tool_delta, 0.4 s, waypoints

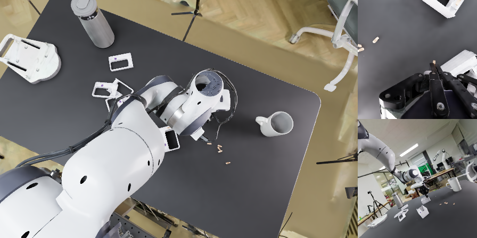R 67 889 205, -2 100 2, -71 -2 70, 4. Camera 964, 0 98 20, 100 0 0

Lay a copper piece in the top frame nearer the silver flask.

R486557491503501457496
